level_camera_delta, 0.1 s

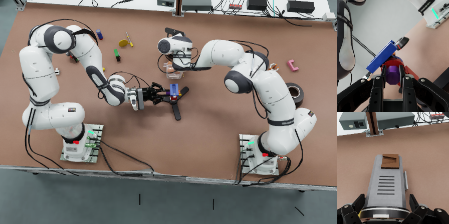R 62 1195 934, 22 75 62, 95 -1 -32, 88. L 9 1138 557, 100 -4 5, 6 72 -69, 26. Camera 1276, 1 93 36, 100 -1 0

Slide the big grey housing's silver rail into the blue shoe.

R498506501497500503501 L491515498499499505474
